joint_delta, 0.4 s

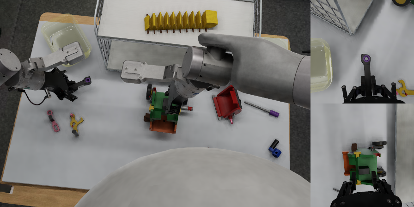R joints 84 16 -117 -84 63 41 19, 397 33 155, 5 26 -96, 100 -2 4, 31. L joints -62 50 111 -61 -54 3 -32, 443 307 54, 25 -41 -88, -85 -52 0, 11. Camera 96 34 1021, 32 4 -95, 11 -99 0

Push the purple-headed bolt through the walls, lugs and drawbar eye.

R506599482448478441501499 L501500499500500500500489
